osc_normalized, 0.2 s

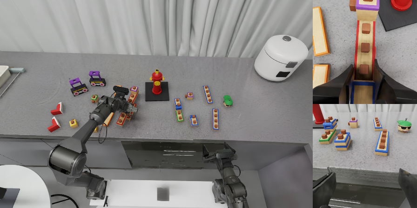R 176 -266 31, 94 14 -32, 15 -99 -2, 100. L 361 173 76, 51 -16 -84, -30 -95 0, 31. Camera -145 11 870, 55 1 -83, 3 -100 0

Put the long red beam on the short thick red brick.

[0.000, 0.000, 0.000, 0.000, 0.000, 0.000, -1.00, 0.000, -0.004, -0.002, 0.000, 0.000, 0.000, 1.00]
